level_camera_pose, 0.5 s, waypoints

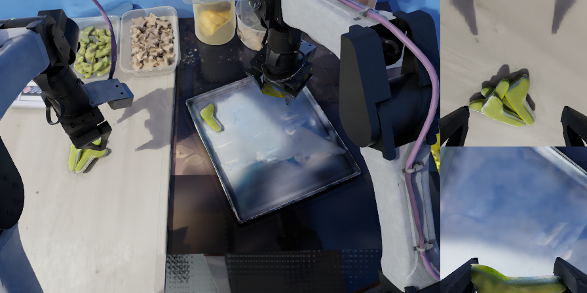R 86 646 464, -1 100 -2, 81 -1 -59, 59. L -277 616 364, 1 100 -2, 55 -2 -83, 73. Camera 688, -4 88 46, 100 5 0
R521662366499600498581499441059 L431654341501600498555498417073

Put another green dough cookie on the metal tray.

R513659367500600499548500412049 L420653338500600500525500403082
